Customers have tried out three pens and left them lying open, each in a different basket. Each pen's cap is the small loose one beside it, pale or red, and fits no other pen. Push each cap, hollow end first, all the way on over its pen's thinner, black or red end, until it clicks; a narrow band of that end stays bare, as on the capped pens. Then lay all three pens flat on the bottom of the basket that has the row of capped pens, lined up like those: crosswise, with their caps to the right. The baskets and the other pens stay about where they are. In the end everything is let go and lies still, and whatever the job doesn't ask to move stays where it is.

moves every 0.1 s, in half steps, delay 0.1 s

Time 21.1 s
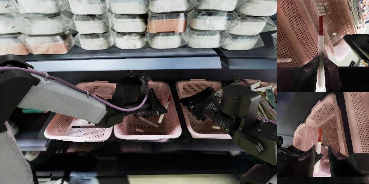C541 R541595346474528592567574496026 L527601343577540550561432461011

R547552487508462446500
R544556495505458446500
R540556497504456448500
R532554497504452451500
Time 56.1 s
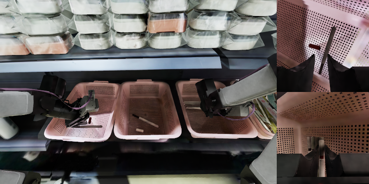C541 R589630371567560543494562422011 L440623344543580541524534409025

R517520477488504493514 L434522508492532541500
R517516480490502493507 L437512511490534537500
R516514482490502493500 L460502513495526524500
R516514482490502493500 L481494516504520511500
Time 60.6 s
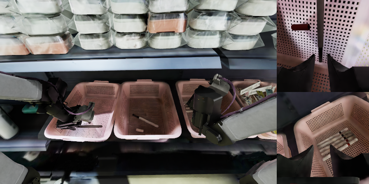C541 R561608364537514592589521460038 L428631345530592523501524403026

R449490482493460455500 L494512498
R450492483493460455500 L495512496
R447492484495460456500 L496512495
R447492484496460458500 L496512495497502500474
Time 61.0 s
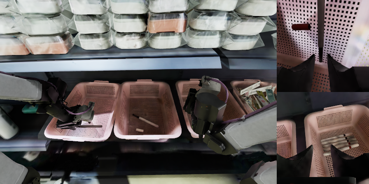C541 R555606360522509597598501478038 L428631345530592524502525403026

R445492484498458456500 L498512493497502500474
R445490484499458457500 L499510492497502500490
R445488484501458458500 L499508492497502500493
R446486482503458460500 L499480492504500501493
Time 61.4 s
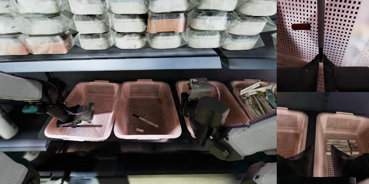C541 R548604357504507600598481497038 L427632346531592524501525403008

R445488480503458460500 L498450489512500501493
R444492478504458458500 L507444498519490491493
R444494478505458459500 L517444510527480483493
R445496480506458458500 L528460509524474471493
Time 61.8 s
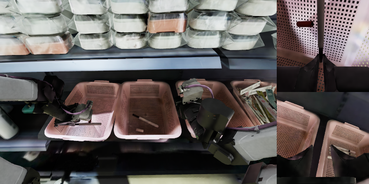C541 R541601354486504599592463515038 L427626347531589534504534406007

R447498478506458458500 L537466500516470462493
R445498477506458458500 L543462492509470454493
R443498476508458459500 L548458488502470450493
R442496474510456460500 L551458478492474450493
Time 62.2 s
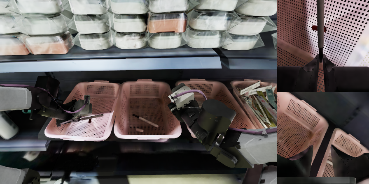C541 R535599351468506595578445530038 L432623348539580546524540411007

R441496476511456461500 L553462472484476448493
R439496475511456461500 L555466466477478451493
R438496476513456462500 L557470460470482450493
R436490475513456465500 L564470460468482452493
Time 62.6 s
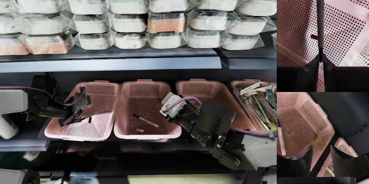C541 R529601347452511587557429541038 L438621344550575543541523412008

R435484477515456466500 L569466464470484453493
R432478477515456469500 L575462466470484453493
R432474477519456471500 L583458462471486451493
R433476476519456471500 L583452459471486449493
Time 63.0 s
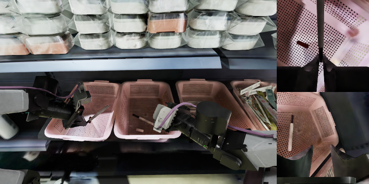C541 R523602343438519576533418547038 L447618340560571537552501415008

R435478474519456471500 L580446455471486449493
R437478474517454473500 L573440452467488451493
R439476472517454473500 L568436451464490451493
R439474472519454474500 L563434452462492454493
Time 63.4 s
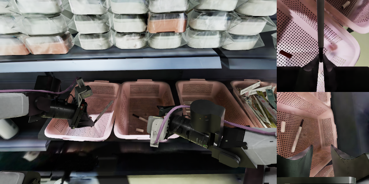C541 R517603339428528563507412547038 L456612336571561534557478421008

R437472471521454475500 L560436452458494456493
R440474470519454474500 L562440454457496461493
R441478472519454474500 L562444456455496464493
R443478473519454474500 L571450458454500468493
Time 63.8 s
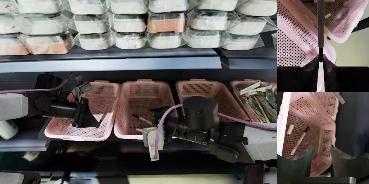C541 R510602335421536550483410539038 L463606330580555525555451432008

R443482473519454474500 L574456460453502473493
R447486474515456476500 L574466457451506479493
R452486477514460481500 L567470460453506486493
R457486481512464484500 L560468470464506488493
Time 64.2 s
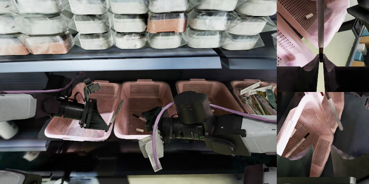C541 R505601332419546536463411527038 L473604325585552511549432446008

R465486487507474490500 L542464484480504490493
R468488489505478494500 L535466486483504493493
R470488490504480495500 L532468487486506495493
R471492489502480494500 L533470485488508493493
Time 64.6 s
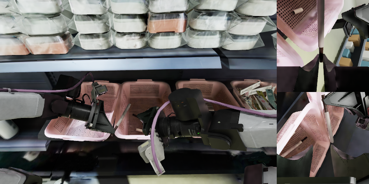C541 R502600331418549530454413519038 L478603323585552504547425453008

R473490490502482494500 L529472484489508494493
R474490491501484496500 L526472485489506494493
R476490492502484497500 L527470487491508496493
R476492492501486496500 L528470486491508496493
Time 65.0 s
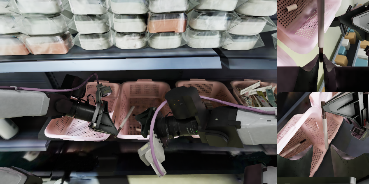C541 R500600330419552526450415514038 L481603321585552499547423457008

R476492492501486496500 L525472486492508494493
R478490496498490499500 L518472489495506494493
R482490497497492500500 L513472492498504493493
R484492498496494502500 L512472494499504494493
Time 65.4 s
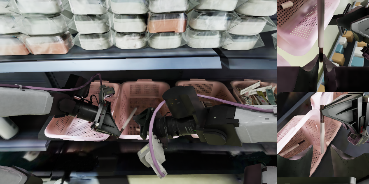C541 R499600329419554524447416511038 L482603320585552496547421460008

R484492498496494502500 L512472494501504496493
R484492498496494502500 L514472495502506494493
R488492499 L511476496502504494493
R494496498 L505482496
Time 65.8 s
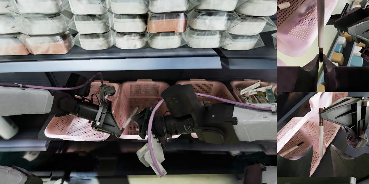C541 R497599329418553522448415511038 L484601320586551494545420460008

L502488497
L501490498
L501494498
hold
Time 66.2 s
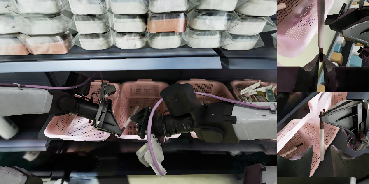C541 R497599329418553520448415511038 L484600319586550494544420459008

hold
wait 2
R490506513
R482512521
R475514524
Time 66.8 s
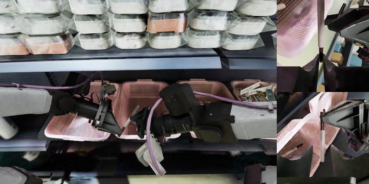C541 R495600329418554520447416512038 L484599319587550494543420459008

R482506521
R484502518
R485500517
R487502515
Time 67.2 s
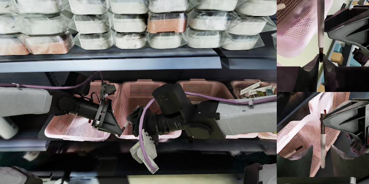C541 R492602332418555520447416512038 L484599319587550494543420459008

R488504516
R488502516
R489502514
R493500510
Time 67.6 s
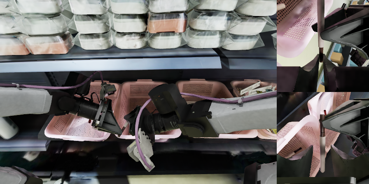C541 R490604334419555520447416512038 L484599319587550494543420459008

R497498508
R498494506
R498494506
R498494506
R498496506
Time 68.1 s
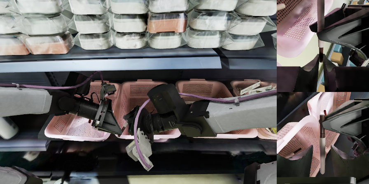C541 R490604334418554520447416512038 L484599319587550494543420459008

R499498504
hold
R502500501500500500462
R502500501500500500462
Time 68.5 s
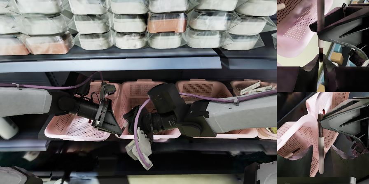C541 R490604335418554520448416511018 L484599319587550494543420459008

R500500500500500500482
R500500500500500500490
R500500500500500500490
R500500500500500500490
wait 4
L499502502500500500519
L499502502500500500519
